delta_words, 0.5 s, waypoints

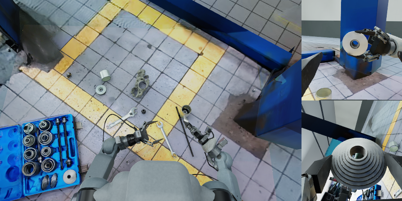R 205 1226 303, -70 -10 71, 20 93 32, 73. L 70 1220 255, 93 -22 29, 28 -7 -96, 101. Camera 1577, 1 94 33, 100 -1 0

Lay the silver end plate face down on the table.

R left 9 up 32 near 19 ccw 1 tipleft 11 close 41 L right 48 up 14 away 3 tipaway 4 cw 7 tipright 5
